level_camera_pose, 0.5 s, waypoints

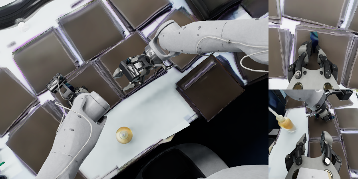R -50 831 205, -73 46 -51, -57 0 82, 49. L -244 936 194, -45 80 40, 66 0 75, 11. Camera 963, 0 98 21, 100 0 0
R487708301427546449443500582049 L439734298455580540566500575011

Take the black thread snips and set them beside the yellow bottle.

R487708301427546449443500582050 L445721294457580542569500572000
